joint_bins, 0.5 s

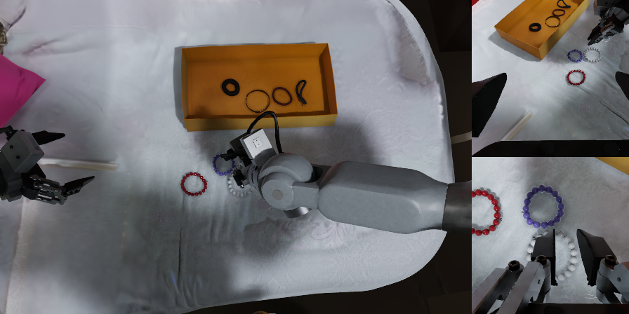R joints -9 64 -65 88 96 -27 44, 478 24 63, 41 22 -89, 48 -88 0, 22. L joints 0 5 55 -106 -60 3 39, 422 314 317, 45 -65 -61, -82 -57 -1, 98. Camera 125 54 1104, 34 -2 -94, -5 -100 0

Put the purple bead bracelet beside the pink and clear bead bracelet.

141 133 113 123 137 133 121 61 128 128 128 128 128 128 128 255
